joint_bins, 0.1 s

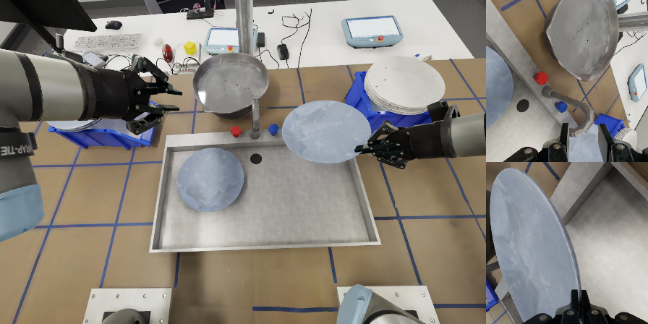R joints 58 -102 127 -112 -51 10, 461 -302 215, 29 56 -78, -59 -54 -60, 5. L joints -86 -76 -116 -44 60 -60, 514 147 380, 53 -47 -71, 61 -38 70, 31. Camera 227 -10 687, 41 4 -91, -2 -100 -6

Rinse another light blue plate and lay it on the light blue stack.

133 126 113 142 123 134 0 128 128 128 128 128 128 90
